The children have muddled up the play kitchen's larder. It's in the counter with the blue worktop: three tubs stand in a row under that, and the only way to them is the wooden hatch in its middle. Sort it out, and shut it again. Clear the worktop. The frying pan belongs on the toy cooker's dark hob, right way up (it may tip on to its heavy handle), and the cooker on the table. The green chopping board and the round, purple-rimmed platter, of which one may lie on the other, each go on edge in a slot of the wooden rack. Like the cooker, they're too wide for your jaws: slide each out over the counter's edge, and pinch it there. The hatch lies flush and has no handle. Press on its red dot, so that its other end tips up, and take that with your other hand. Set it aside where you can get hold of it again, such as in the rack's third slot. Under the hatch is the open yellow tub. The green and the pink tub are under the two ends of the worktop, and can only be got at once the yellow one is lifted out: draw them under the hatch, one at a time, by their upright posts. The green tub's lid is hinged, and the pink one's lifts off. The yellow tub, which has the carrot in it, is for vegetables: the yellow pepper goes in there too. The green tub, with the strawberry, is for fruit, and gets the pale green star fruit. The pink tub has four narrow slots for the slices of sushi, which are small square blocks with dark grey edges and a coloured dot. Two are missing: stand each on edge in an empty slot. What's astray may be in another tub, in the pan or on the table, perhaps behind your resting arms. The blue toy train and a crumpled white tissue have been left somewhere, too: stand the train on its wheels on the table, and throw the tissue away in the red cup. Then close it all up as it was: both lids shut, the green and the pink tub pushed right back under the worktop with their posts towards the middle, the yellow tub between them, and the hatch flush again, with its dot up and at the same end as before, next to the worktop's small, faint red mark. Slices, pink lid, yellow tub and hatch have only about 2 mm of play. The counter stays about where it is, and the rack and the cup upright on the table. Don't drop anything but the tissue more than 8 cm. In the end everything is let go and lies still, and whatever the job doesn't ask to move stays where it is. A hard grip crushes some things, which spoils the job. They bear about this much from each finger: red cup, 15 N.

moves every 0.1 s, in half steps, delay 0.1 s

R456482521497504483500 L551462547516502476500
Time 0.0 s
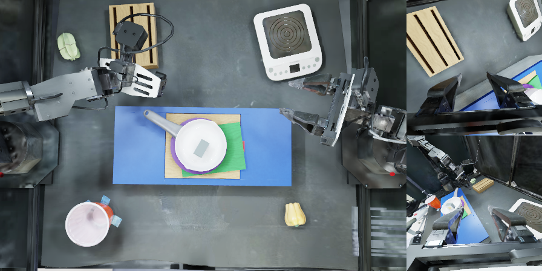C587 R543663279408525531538531588060 L473691296537588530590475464060

R414462542493508468500 L603426595532504455500
R381454542491508458500 L634388619543512440500
R373456533491506456500 L637370613543518436500
R371466516491504456500 L627362589541526438495
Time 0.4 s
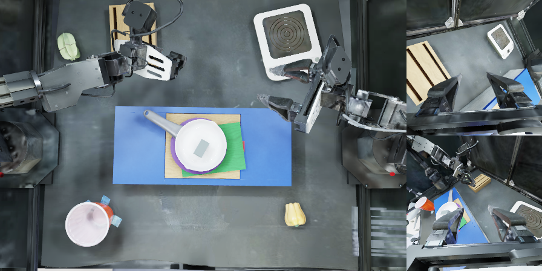C587 R529660286417544534548527583060 L489680309558570541580460455060

R375474505491502456500 L618364569537530441495
R380482487489498456494 L604368546533536449495
R384490476489496456494 L590374532530540454500
R392498457489494456495 L573388511527548462500
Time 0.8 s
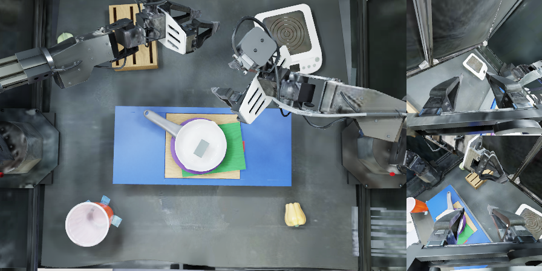C587 R508659287435569530556518581056 L508661320584538539555448435054

R400504444489492456500 L561402498526552468500
R413512428487490455500 L541422487520556477500
R425514420487488455500 L528436478517558483500
R442522415489484458500 L509460473515558495494
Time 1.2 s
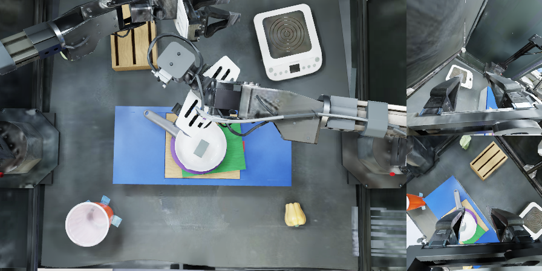C587 R491665277459589521557507582053 L518649318597520513522449417053

R457524418489484459500 L495478471512558502494
R475532443494488477500 L474498473508556512495
R487536467499494494500 L459512479505554517500
R492512488 L437528489503552529500
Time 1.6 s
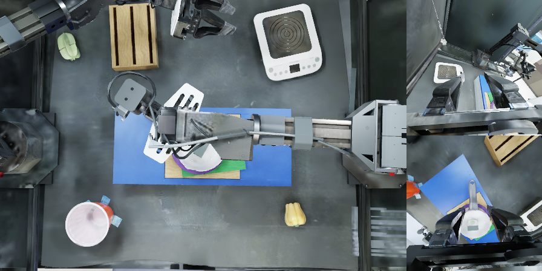C587 R485675265480597513552500586053 L516650312594525478493451413047

R496490497 L424536495502548535500
R500480500 L406542506498544544500
R500478500 L390546515497540550500
R500476498 L374546527496534558494
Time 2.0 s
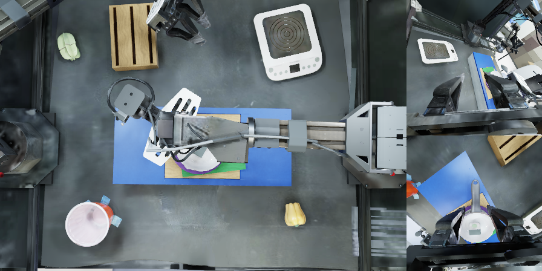C587 R484679264479597513551500586053 L502661310574546451481444419046

R500476500 L362544537495530562494
R500476500 L408520529499518540500
R500476500 L460496519504506515500
R500476500 L496482510
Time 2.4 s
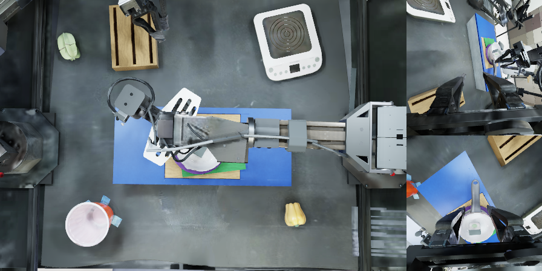C587 R484679264480597513551500586053 L481670314546563438489435425041

R500476500 L507480505505500495500
R500474500 L510478504503500492500
R500476500 L508478503503500492500
R500478500 L510478504505500493500
R500476500 L510478504503500492500
R500476500 L510478504503500492500
R502476500 L510478504503500492500
R500478498 L510480504505500493500
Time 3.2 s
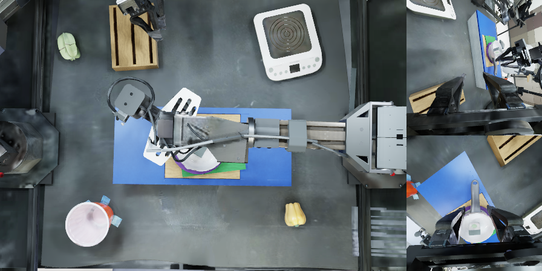C587 R484679264479597513551499586053 L481670314545564438489435425041

R500480500 L510478502505500493500
R500482498 L510478504503500492500
R500482500 L510478504503500492500
R500482498 L510478504505500493500
R500482498 L510478504505500493500
R500482498 L510478504505500493500
R500482498 L510478502503500492500
R500482500 L510478504503500492500
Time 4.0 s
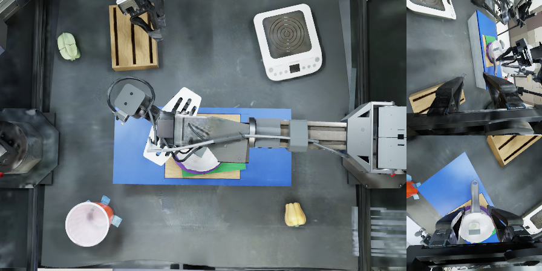C587 R484678264479597513551499586053 L481670314545564438489435425041

R500486498 L508478503503500492500
R500490500 L510476504505500493500
R498492498 L510476504505500493500
R500492500 L510478504505500493500
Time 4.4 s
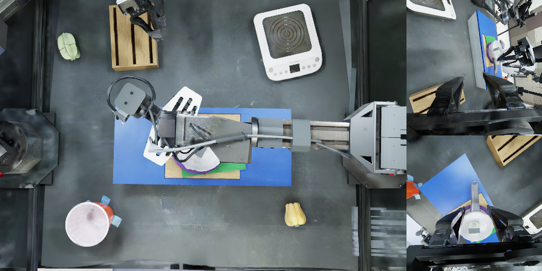C587 R484676265478597513551500586053 L481670314545564438489435425041

R500494498 L510478502503500492500
R500494498 L510478502503500492500
R500496500 L510478502503500492500
R498496498 L510478504503500492500
L510478502503500492500
L510478504503500492500
R500496500 L510478502503500492500
R505514495498498500500 L510476504505500493500
R512532490498496500500 L510478504505500493500
R508546491 L510478504505500493500
R505548495 L510478502503500492500
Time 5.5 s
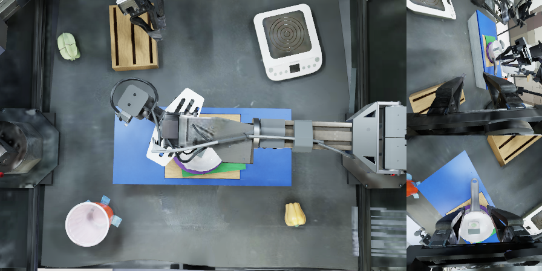C587 R485679264478597513551500586053 L481670314545564438489435425041

R503532496 L510476504503500492500
R500518498 L510478504503500492500
R500508500500500498460 L510478504505500493500
R500508500500500498460 L510478504505500493500
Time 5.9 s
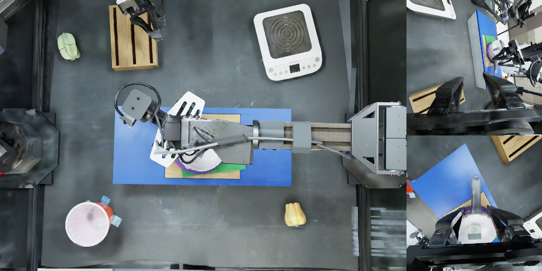C587 R485684263477597513550500587046 L481670314545564438489435425041

R500506498500500498462 L510478504505500493500
R500506498500500498471 L510478504505500493500
R500508498500500498471 L510478504503500492500
R500508500500500498471 L510478502503500492500
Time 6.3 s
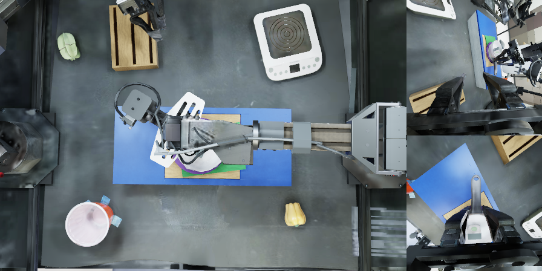C587 R486684263477597513550500587030 L481670314545564438489435425041

R498482502 L510478504505500493500
R496456499 L510478504505500493500
R499444506500494500490 L510478504505500493500
R507446509500490502490 L510478504505500493500
R524460526500476502490 L510476504503500492500
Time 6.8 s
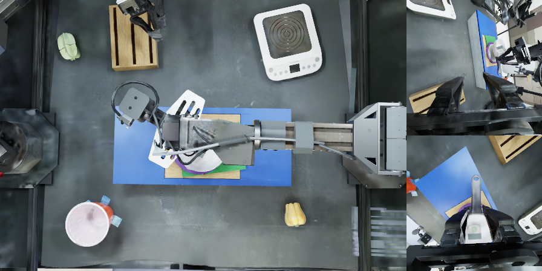C587 R486678263479597513548499588030 L481670314545564438489435425041

R540472539497464504490 L510476504505500493500
R556492554498460502490 L510478502503500492500
R559502559498460500490 L510478502505500493500
R562510553498460500490 L510476502503500492500
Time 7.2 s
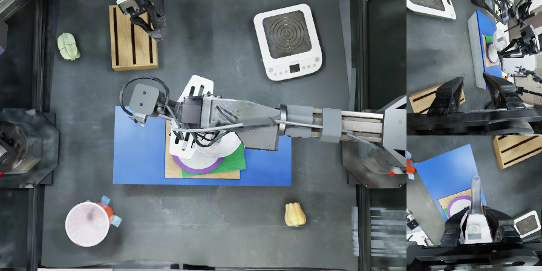C587 R494674269475597507526499597030 L481670314545564438489435425041

R561512549498458500490 L510478504503500492500
R562514549496460499490 L508476503505500493500
R562516549496460499490 L510476504505500493500
R562516549496460499490 L510478504505500493500
